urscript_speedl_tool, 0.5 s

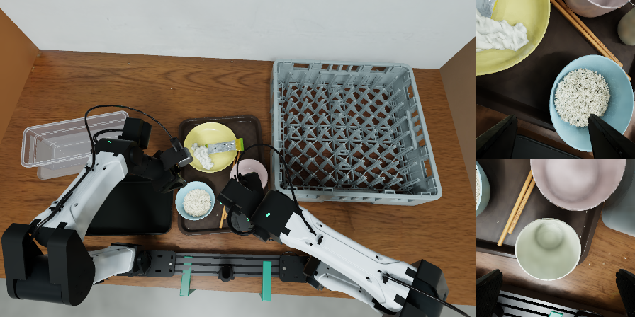R 49 698 113, -4 97 24, 95 -3 30, 95. L -164 730 212, 51 86 2, 47 -26 -84, 53. Camera 841, 1 94 35, 100 -1 0

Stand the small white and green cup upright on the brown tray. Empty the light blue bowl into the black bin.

speedl(in_tool([-0.001, 0.000, 0.001, 0.00, 0.00, 0.00]), a=5) # right
rq_move(0) # right
speedl(in_tool([-0.002, 0.001, 0.003, 0.00, -0.02, -0.01]), a=5) # left
rq_move(115) # left
